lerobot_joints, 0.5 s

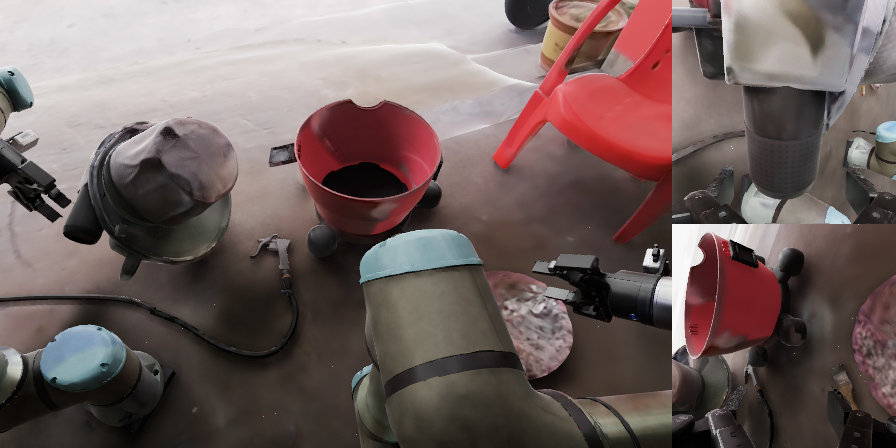R joints 29 -91 103 -60 -53 117, 406 -424 295, 26 76 -59, -8 -59 -80, 66. L joints 133 -88 103 -65 -118 -130, 226 523 261, -9 -73 -68, 10 -69 72, 87. Camera -73 -208 975, 55 21 -81, 36 -93 0
{"right_j1.pos": 29.3, "right_j2.pos": -90.7, "right_j3.pos": 102.9, "right_j4.pos": -59.9, "right_j5.pos": -53.1, "right_j6.pos": 117.3, "right_grip.pos": 75, "left_j1.pos": 133.0, "left_j2.pos": -88.4, "left_j3.pos": 102.8, "left_j4.pos": -65.3, "left_j5.pos": -117.9, "left_j6.pos": -129.7, "left_grip.pos": 100}

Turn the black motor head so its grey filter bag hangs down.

{"right_j1.pos": 29.3, "right_j2.pos": -90.7, "right_j3.pos": 102.9, "right_j4.pos": -59.9, "right_j5.pos": -53.1, "right_j6.pos": 117.3, "right_grip.pos": 75, "left_j1.pos": 132.6, "left_j2.pos": -89.0, "left_j3.pos": 105.2, "left_j4.pos": -67.2, "left_j5.pos": -118.3, "left_j6.pos": -130.5, "left_grip.pos": 100}
